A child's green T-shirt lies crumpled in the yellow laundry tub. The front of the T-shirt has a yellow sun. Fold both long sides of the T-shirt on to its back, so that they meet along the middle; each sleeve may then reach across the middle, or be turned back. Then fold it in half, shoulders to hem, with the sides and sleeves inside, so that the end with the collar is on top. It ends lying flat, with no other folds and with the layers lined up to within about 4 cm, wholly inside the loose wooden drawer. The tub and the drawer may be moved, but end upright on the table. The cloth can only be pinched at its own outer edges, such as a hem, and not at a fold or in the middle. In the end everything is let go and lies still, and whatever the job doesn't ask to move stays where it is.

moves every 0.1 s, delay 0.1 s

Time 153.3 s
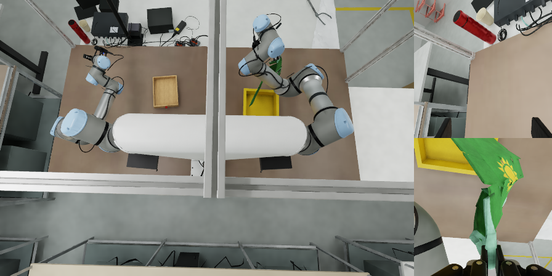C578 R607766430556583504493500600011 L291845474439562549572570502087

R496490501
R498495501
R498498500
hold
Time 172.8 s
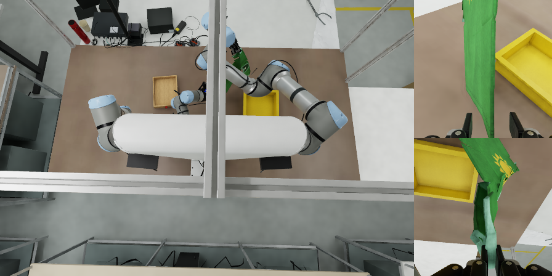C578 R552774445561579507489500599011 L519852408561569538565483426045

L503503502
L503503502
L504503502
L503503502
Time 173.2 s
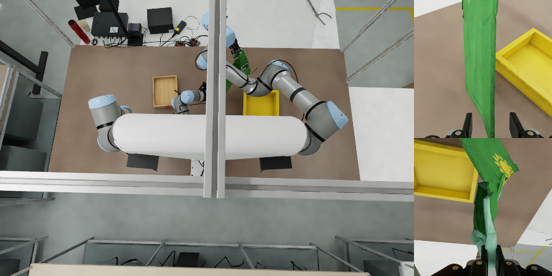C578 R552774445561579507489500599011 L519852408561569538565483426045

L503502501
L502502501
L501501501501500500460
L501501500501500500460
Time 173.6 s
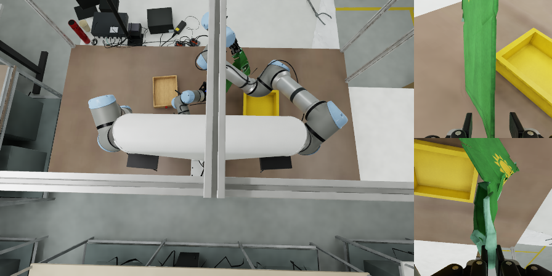C578 R552774445561579507489500599011 L520853408561569538565483426045

L501501500500500500460
hold
L500501500500499500469
L500500500500499500485
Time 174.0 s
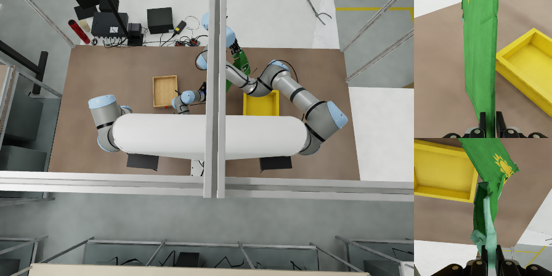C578 R552774445561579507489500599011 L520853408561569539565484426014

L500500500500500500487
L500500500500500500487
L500499500500500500487
hold
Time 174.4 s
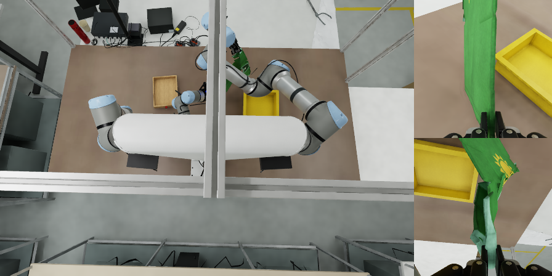C578 R552774445561579507489500599011 L520853408561569539565484426012

hold
hold
hold
hold
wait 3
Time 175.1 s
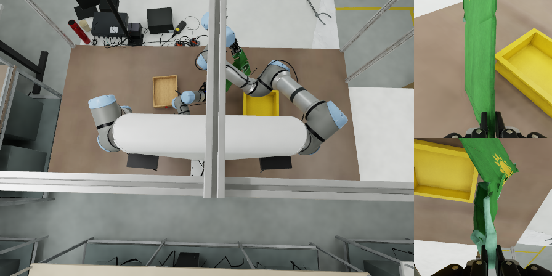C578 R552774445561579507489500599011 L520853408561569539565484426012

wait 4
R500500494500500501490 L496498497499502502490
R499501489500501503490 L491496493499503503490
R499502483500501504490 L487494489499505505490
R499503480500502505490 L484493487498506506490
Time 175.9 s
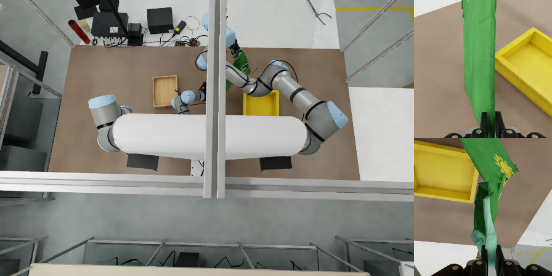C578 R552774444561579507489499599011 L520852408561570538565484425012

R500504478500502505490 L482493485498506506490
R500504477500502505490 L482493485498506506490
R500504478500502505490 L482493485498506506490
R500504478499502505490 L482493486498506506490
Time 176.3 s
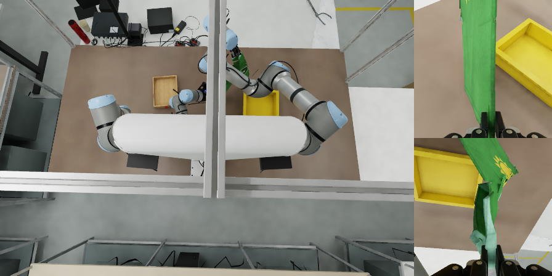C578 R552775438557582506491499600011 L516850404559574533561486422012

R500504478499502505490 L482493486498506506490
R500505477500502505490 L482492485498506506490
R500505477500503505490 L481492485498506506490
R500505476500503505490 L481491485498507506490
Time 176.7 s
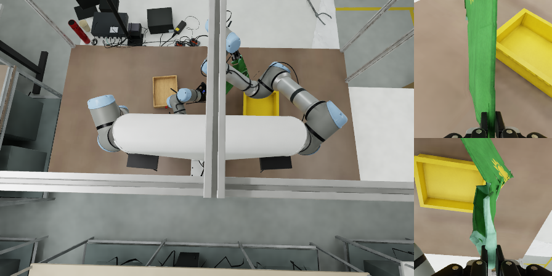C578 R552776433553584505492499600011 L512848400557577529558487419012

R500505476500503505490 L481491485498507506490
R500505477500502504490 L482492486498506506490
R500505477500502504490 L482492486498506506490
R499505477500502504490 L482491486498506506490
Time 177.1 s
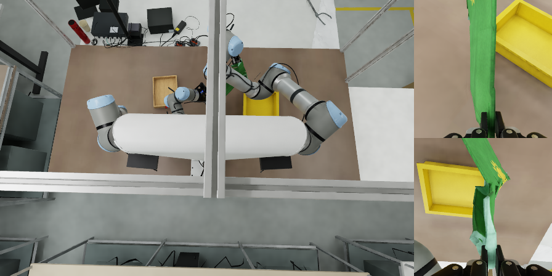C578 R552776427550586504494499600011 L507845396555580524554489416012

R499506477500503505490 L482491486498506506490
R499506476500503505490 L481490486498506506490
R500506476500503505490 L481490486498507506490
R500506476500502505490 L481490486498507506490
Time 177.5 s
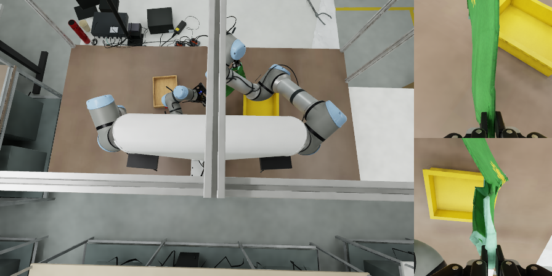C578 R551777423547588503496498600011 L504843393552583521550490414012

R500506477500502505490 L482491486498506506490
R500506477500502505490 L482490486498506506490
R499506477500502505490 L483490486498506506490
R499506476500503505490 L483490486498506506490
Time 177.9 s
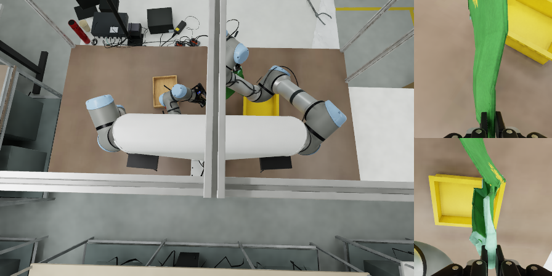C578 R551779417543590503498498600011 L500841390549585517546490412012

R499507476500503505490 L483489487498506506490
R499507475499503505490 L483489487498507506490
R499507475499502505490 L483488487498507506490
R499507476499502505490 L483488487498507505490
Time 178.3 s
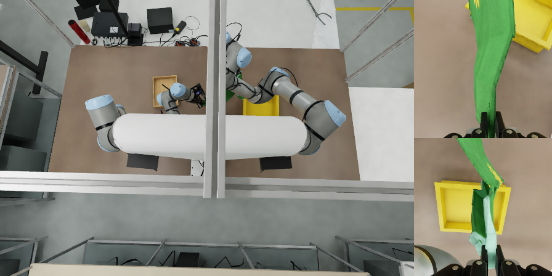C578 R551780411539592502500498600011 L496838387546588513542491410012

R499507476500502505490 L483488486498506505490
R499507476500502505490 L483488486498506505490
R499507476500503505490 L483488486498506506490
R499507476500503505490 L483488487498506506490
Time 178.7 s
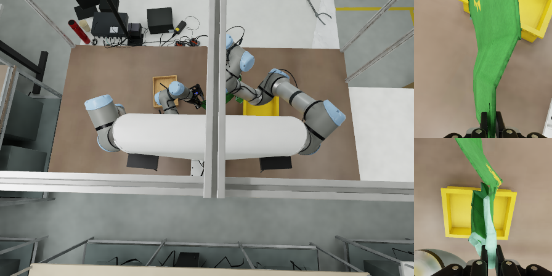C578 R550781405536593501502499600011 L492835383542590509538491408012

R499507476500503505490 L483488487498506506490
R499507475500502504490 L483488487498507506490
R499507475500502504490 L484488487497507506490
R499507475500502504490 L484487487497507506490
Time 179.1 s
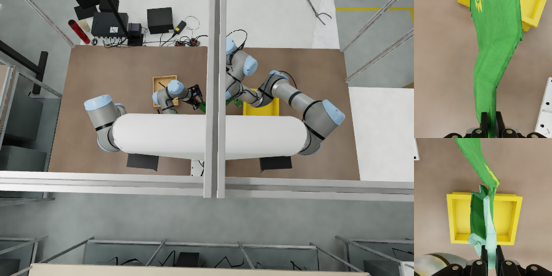C578 R550783400532595500504499600011 L488832380538592505533491406012

R499507476500502505490 L484487487498506506490
R498507476500503505490 L484487487498506506490
R498508476500503505490 L483487486498506505490
R498508476500503505490 L483488486498506505490
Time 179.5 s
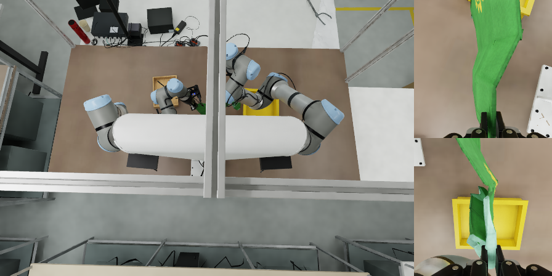C578 R550784393527596499506499600011 L484829377533594500528491404012

R499508475500502505490 L483488486498506505490
R499507475500502505490 L483488487498507506490
R499505481500502504490 L487491490498505505490
R499505481500502504490 L488490490498505505490
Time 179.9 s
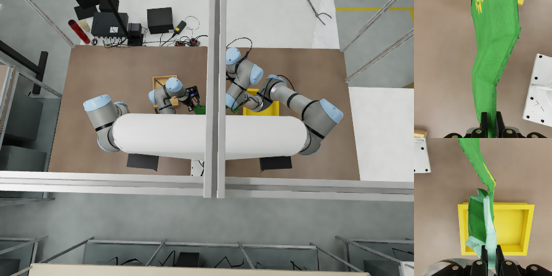C578 R549786388524597499508499600011 L480826374530595498524490403012

R498506481500502504490 L488490490498505504490
R498507480500502504490 L487489489498505505490
R498507478500502504490 L486488488498506505490
R497508477500502504490 L486487488498506505490
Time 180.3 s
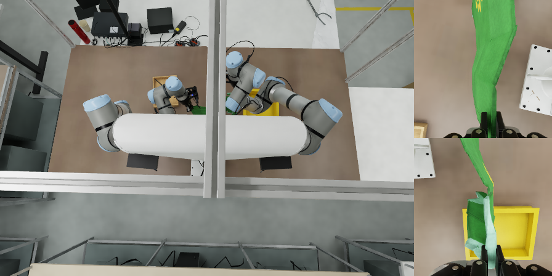C578 R549787383520598499509499600011 L477824371525597494520489403012

R497508476499502504490 L486487487498506505490
R497508476499502505490 L486487487498506506490
R498506481499502504490 L488490490499505505490
R498506481500502504490 L489490490499505505490
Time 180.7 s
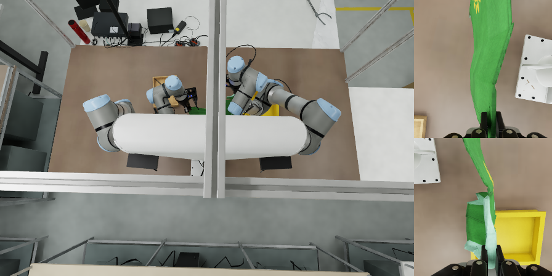C578 R548789377516599498511500599011 L474820368520598492516488402012

R497506481500502504490 L489490490499505505490
R496506479500502504490 L488489489498506505490
R496507478500502504490 L488488488498506505490
R495507477500502505490 L488488487498506505490
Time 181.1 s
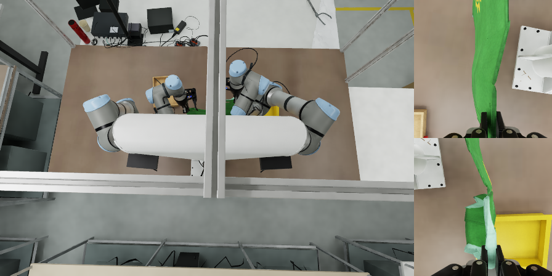C578 R547790373513599498512501599011 L471818366517598490512488401012

R495507477500502505490 L488488487498506505490
R496507478500502505490 L488488487498506505490
R496506481500502504490 L490490488498505504490
R497506483500502503490 L491491489498505504490
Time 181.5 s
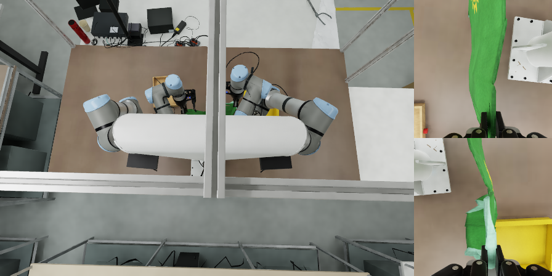C578 R546792368509600497514501599011 L469815363512599488508487401012

R497505484500502503490 L492492490498505504490
R497505485500502503490 L492492491498505504490
R496505486500502503490 L493492491499504504490
R497504487500501503490 L493493492499504503490
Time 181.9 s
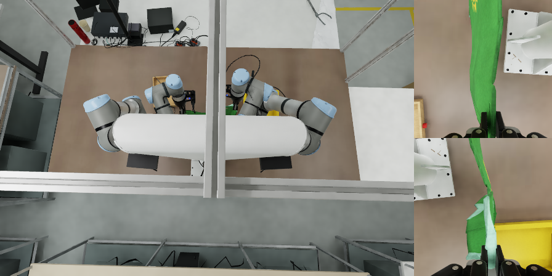C578 R545793363506600497516502599011 L466813360508599486504485401012

R497504488 L494494492499503503490
R497504489500501502490 L495495493499503503490
R498503491 L495495494499503502490
R498503492 L496496494499503502490
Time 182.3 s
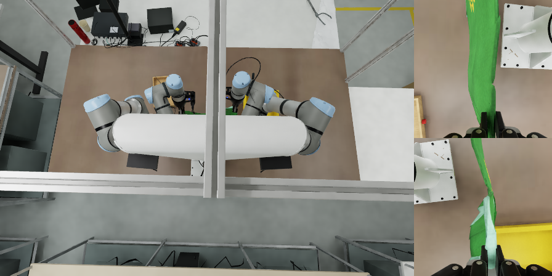C578 R544794361504600497516502599011 L465811359505599485502485401012

R498503492500501502490 L496496495499502502490
R498503493 L497497495
R499502494 L497497496499502502490
R499502494 L497497496
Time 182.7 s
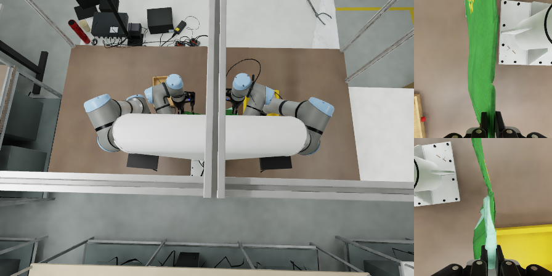C578 R544794358503600497517502599011 L464810358503599484501484401012

R499502495 L498497496
R499502495500501501490 L498498497
R499502496 L498498497500502501490
R499502496 L498498497
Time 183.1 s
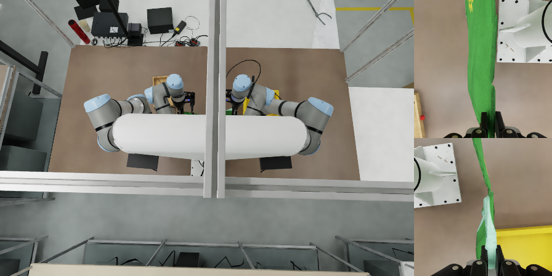C578 R543794357502600497517503598011 L463809357502599483500483401012

R499502496 L498498497
R500502496 L498498497500502501490
R500502496500501501490 L498499497
R500501496 L498499497
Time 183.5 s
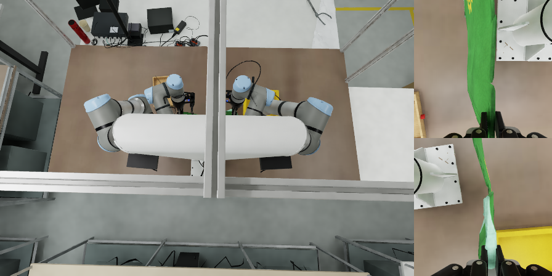C578 R543795356502600497518503598011 L463809356502599484499484401012

R500501496 L498499497499501501490
R499501496 L498498497
R499502497 L498498497499501502490
R500501498 L499499498
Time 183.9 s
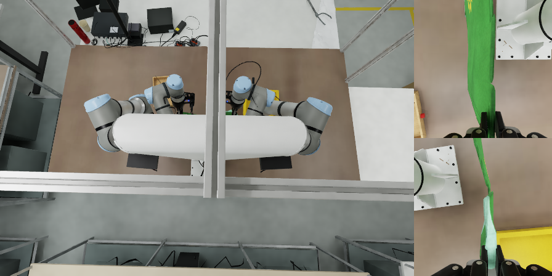C578 R543795355501600497518503598011 L462809356501599483498483401012

R500501499
hold
hold
hold
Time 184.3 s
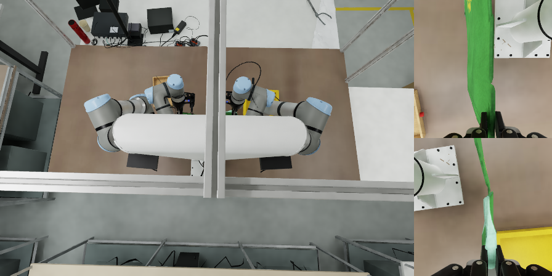C578 R543795355501600497518503598011 L462808355500598483498483402012

hold
hold
hold
hold
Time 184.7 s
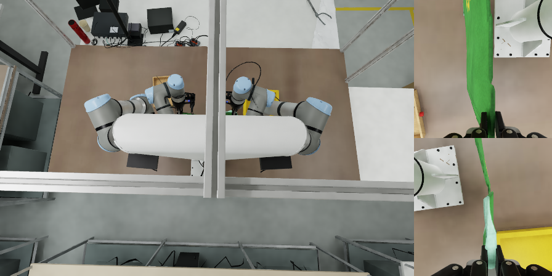C578 R543795355501600497518503598011 L462808355499598482498482402012

hold
hold
hold
hold
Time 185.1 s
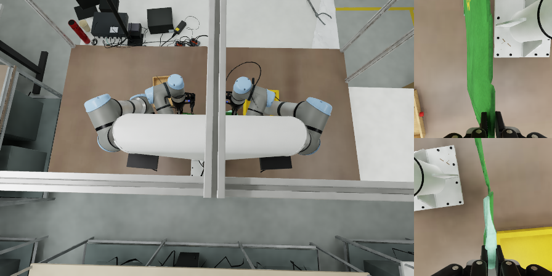C578 R543795355501600497518503598011 L462808355499598483498482402012

hold
hold
hold
hold
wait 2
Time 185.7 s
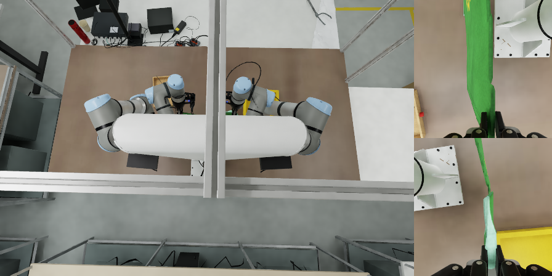C578 R543795355501600497518503598011 L462808355499598483498483402012

hold
R500502505 L500502504
R500505510499500501490 L501504509499500500490
R501507516 L501507513
R501510519498500501490 L501508516498500500490
R501510521 L501509518
R501511522497500500490 L501510519498500500490
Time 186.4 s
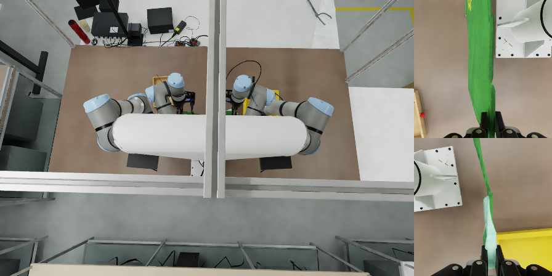C578 R543797358500600496518504598011 L462810358499598482498482402012

R501511522 L501510519
R501510520 L501509517498500500490
R501510520 L501509518
R501511520 L501510518
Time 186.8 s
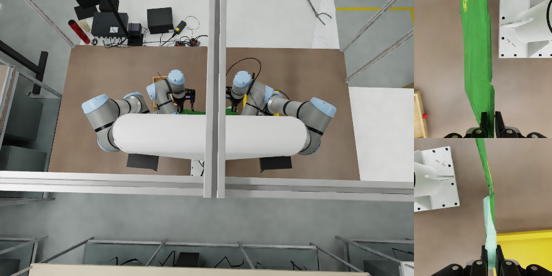C578 R543799364500600494518506598011 L462812363500598480498480402012

R502511521499500500490 L501511519
R502512521 L501512520
R502512522 L501512521
R501513522 L501512521
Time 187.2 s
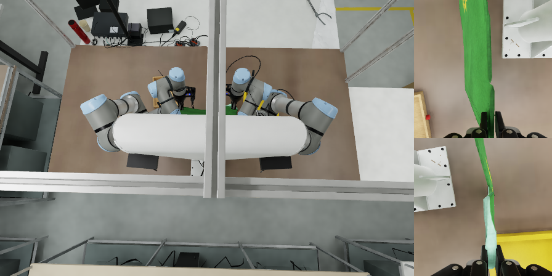C578 R543802368500600494518506598011 L463814367500598480498479402012

R501513522499500500490 L501512521499501500490
R501513522 L501512521
R501513522 L501512521
R502513522 L501512521
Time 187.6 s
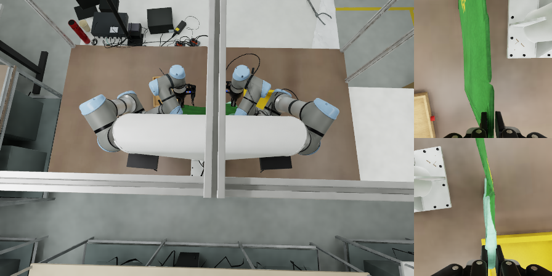C578 R543805373500600493518507598011 L463817372500598479498479402012

R502513522 L501513521
R502513522499500500490 L501513521
R502513522 L501513521
R502513522 L501512521
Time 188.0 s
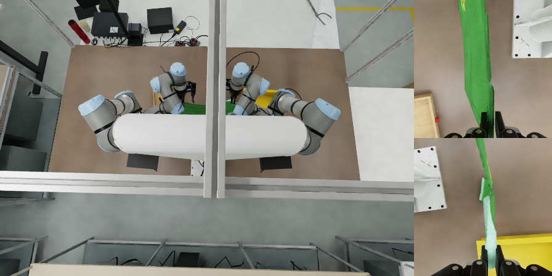C578 R543807378500600492518507598011 L463820377500598479497479402012

R501513522 L501512522499500500490
R501513522 L501512522
R501513522499501500490 L501512522
R502513522 L501512521
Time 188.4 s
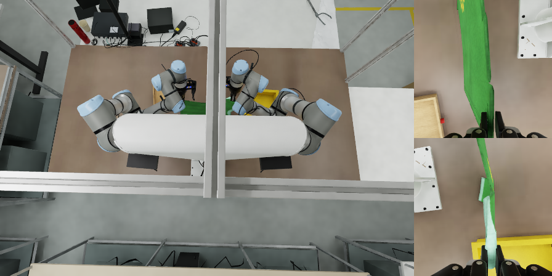C578 R543811384500600492518508598011 L463823382500598478497478402012

R502514521 L501514520
R502516520 L501515519
R502517519 L501517518
R501518518499500500490 L501517517
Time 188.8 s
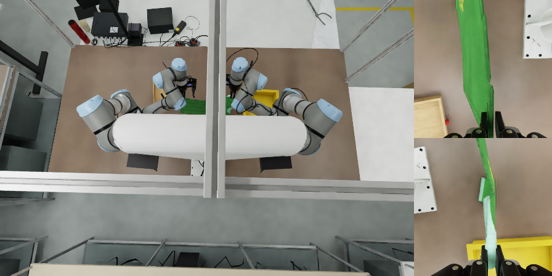C578 R544814388500600491518509598011 L463826386500598478497478403012

R501518518 L501518517
R501517516 L501516515499500500490
R501517516 L501516515
R502517516 L501517515
